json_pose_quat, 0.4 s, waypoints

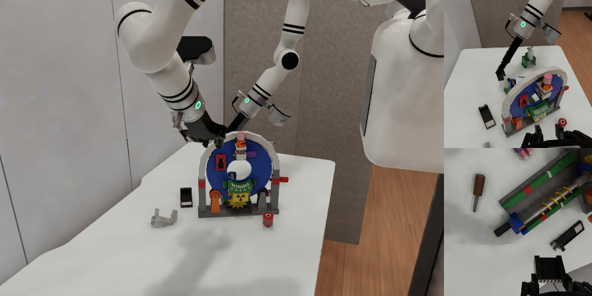R 462 -160 123, 55 21 -80, 12 94 33, 40. L 370 127 258, -1 -70 -71, -100 1 1, 25. Camera 117 763 515, 32 -88 -37, -94 -34 0
{"right": {"position": [0.462, -0.160, 0.123], "rotation": [0.278, 0.105, 0.944, 0.144], "gripper": 0.040}, "left": {"position": [0.370, 0.127, 0.258], "rotation": [0.274, 0.652, -0.656, 0.264], "gripper": 0.025}}

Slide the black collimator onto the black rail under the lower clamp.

{"right": {"position": [0.432, -0.146, 0.166], "rotation": [0.173, 0.313, 0.906, 0.227], "gripper": 0.000}, "left": {"gripper": 0.024}}
